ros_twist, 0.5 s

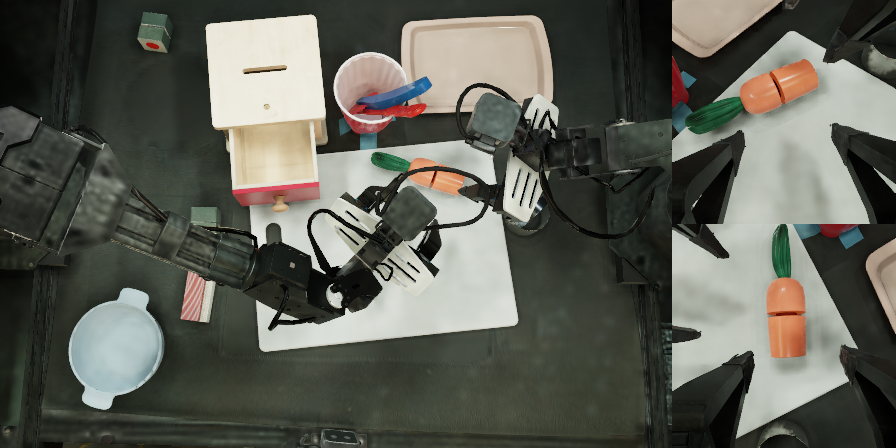R 47 -166 89, 15 53 -83, 96 -29 -1, 62. L -8 -89 71, 64 -51 -58, -64 -77 -3, 61. Camera -195 8 864, 20 0 -98, 3 -100 0

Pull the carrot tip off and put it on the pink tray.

right_twist: {linear: {x: -0.003, y: 0.000, z: -0.012}, angular: {x: -0.05, y: 0.00, z: 0.01}}
right_gripper: {position: 0.062}
left_twist: {linear: {x: -0.001, y: -0.004, z: -0.005}, angular: {x: -0.02, y: -0.05, z: 0.01}}
left_gripper: {position: 0.061}
